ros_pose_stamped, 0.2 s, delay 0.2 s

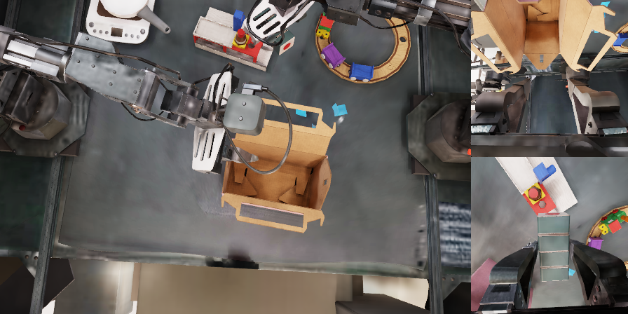R 158 -39 182, 16 11 -98, 64 -77 2, 36. L -98 -10 279, -10 -71 -69, 99 -14 0, 49. Camera -259 20 928, 20 0 -98, 6 -100 1
right_pose: {position: {x: 0.1582, y: -0.0385, z: 0.1816}, orientation: {x: -0.936, y: -0.339, z: -0.093, w: 0.025}}
right_gripper: {position: 0.0360}
left_pose: {position: {x: -0.0979, y: -0.0099, z: 0.2792}, orientation: {x: 0.695, y: 0.603, z: -0.294, w: 0.258}}
left_gripper: {position: 0.0491}

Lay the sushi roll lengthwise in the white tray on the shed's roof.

right_pose: {position: {x: 0.1551, y: 0.0269, z: 0.1856}, orientation: {x: -0.893, y: -0.438, z: -0.093, w: 0.047}}
right_gripper: {position: 0.0293}
left_pose: {position: {x: -0.0996, y: -0.0097, z: 0.2805}, orientation: {x: 0.694, y: 0.604, z: -0.295, w: 0.258}}
left_gripper: {position: 0.0498}
